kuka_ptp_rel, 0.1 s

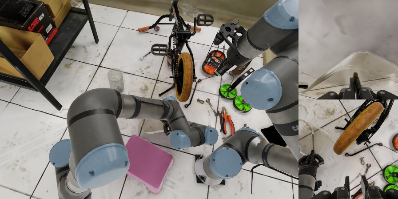R joints -50 -54 -105 -98 88 -9, 301 -266 421, 21 13 -97, 74 -67 7, 21. L joints -156 -116 -107 -72 128 53, 223 -92 45, 43 56 -71, -79 61 0, 5. Camera -137 -13 978, 47 1 -88, 6 -100 2

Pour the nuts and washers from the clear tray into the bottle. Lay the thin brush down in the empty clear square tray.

R: GRIP(22.0)
L: PTP_REL {A1 -0.01, A2 -0.10, A3 -0.01, A4 0.11, A5 0.00, A6 -0.01}
L: GRIP(0.0)
